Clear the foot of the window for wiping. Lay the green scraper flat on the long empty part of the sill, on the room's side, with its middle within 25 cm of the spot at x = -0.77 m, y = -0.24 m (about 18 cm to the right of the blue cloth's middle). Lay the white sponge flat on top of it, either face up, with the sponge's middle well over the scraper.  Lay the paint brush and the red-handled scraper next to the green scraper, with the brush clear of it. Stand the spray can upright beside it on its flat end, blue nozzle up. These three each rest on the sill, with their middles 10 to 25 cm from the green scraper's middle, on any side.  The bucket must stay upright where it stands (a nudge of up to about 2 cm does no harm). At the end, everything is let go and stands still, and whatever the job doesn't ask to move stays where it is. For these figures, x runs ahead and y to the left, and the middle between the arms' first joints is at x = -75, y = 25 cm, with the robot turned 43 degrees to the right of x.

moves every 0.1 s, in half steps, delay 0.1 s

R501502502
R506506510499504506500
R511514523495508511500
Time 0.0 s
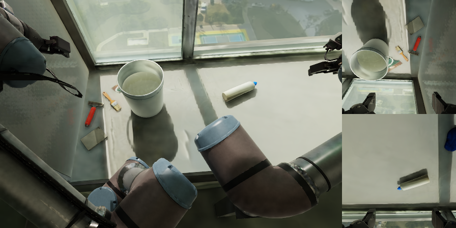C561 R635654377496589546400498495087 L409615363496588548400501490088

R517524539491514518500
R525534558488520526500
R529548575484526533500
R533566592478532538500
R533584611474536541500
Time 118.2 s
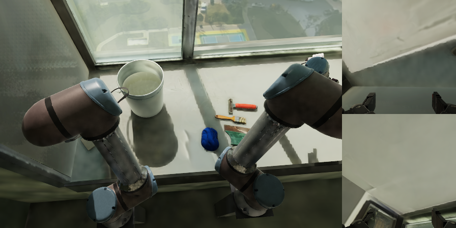C561 R684713413560572534431525568087 L381749402461583540469528409088

L450606401464550530500
L455596405464548528500
L462586409467544525500
L469574414470540522500
L476564420473536520500
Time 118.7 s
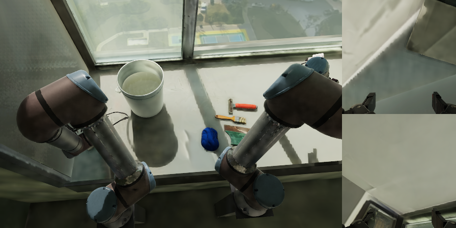C561 R684713413560572534431525568087 L373764388457584535444506417088

L482554430475532517500
L487544441478526513500
L491534453483522510500
L494524466488516507500
L497514477493510504500
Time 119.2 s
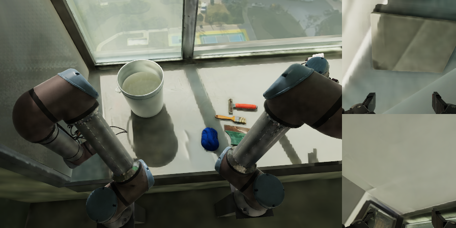C561 R684713413560572534431525568087 L371771378456584531432492427088

L499508487495506503500
L499504494
L501502496
hold
hold
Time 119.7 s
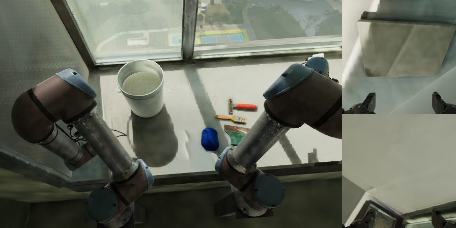C561 R684713413560572534431525568087 L371772377456584531431490429088

hold
hold
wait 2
R500500500500500500490 L500502500500500500460
R500500500500500500490 L500506500500500500460
R500500500500500500481 L500508500500500500460
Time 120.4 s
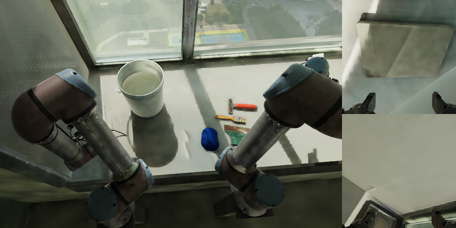C561 R684713413560572534431525568087 L371773377456584531431489429088

R500500500500500500481 L498508500
R500500500500500500476 L498510500500500500460
R500500500500500500481 L498510501500500500473
R500500500500500500475 L498510500500500500487
R500500500500500500480 L498510500500500500487
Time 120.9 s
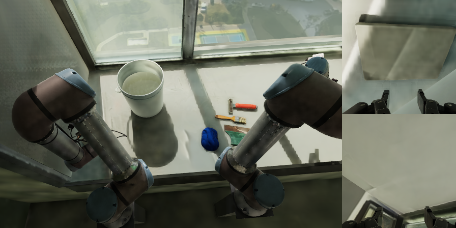C561 R684713413560572534431525568065 L371774376456584531431489429044

R500500500500500500475 L498516500500500500495
R500500500500500500480 L498522501
R500500500500500500475 L498524501
R500500500500500500480 L498524501
R500500500500500500485 L503518497
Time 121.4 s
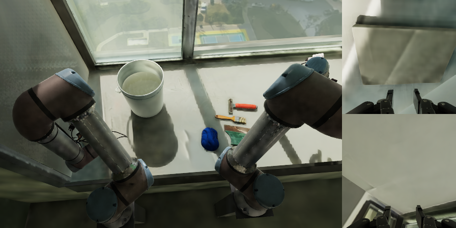C561 R684713413560572534431525568040 L371776376456584530431489429035

R500500500500500500490 L506512491
R500500500500500500495 L514506485
L519504480
L525502475
L527502472
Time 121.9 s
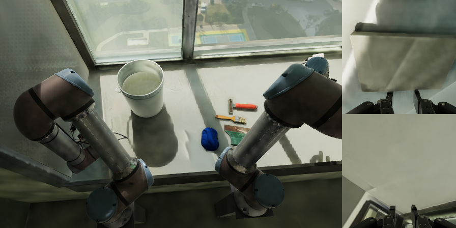C561 R684713413560572534431525568027 L372778374456584530431489429035

L530502468501502496500
L533502467499502494500
L533502465499504487513
L533502465498506483513
L533502467497506479524
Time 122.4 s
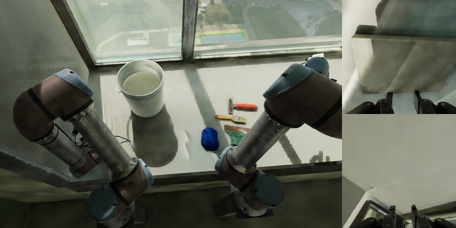C561 R684713413560572534431525568027 L377779370459586531430491429035

L533504467498506475524
L531506464496502474517
L531508464494498476513
L530508462491492477505
L528506461488486481500
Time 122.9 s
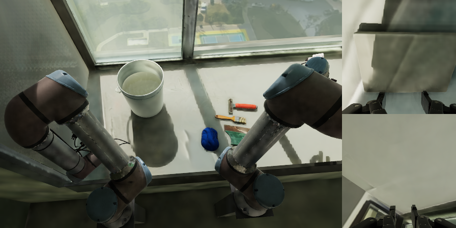C561 R684713413560572534431525568027 L382780364470591529428499430060

L526504459488480483500
L526502459488476483500
L526502459488472483500
L526500459488468483500
L526500459488466483500
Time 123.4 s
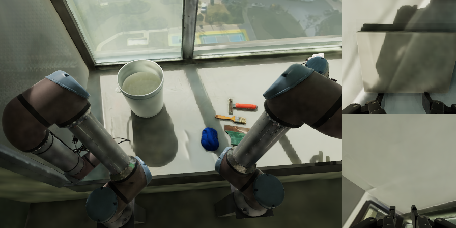C561 R684713413560572534431525568027 L386781358476595520437501422061

L526500459488464483500
L520500468489470485500
L519500472491472486500
L519500474491474487500
L516500477493474488500
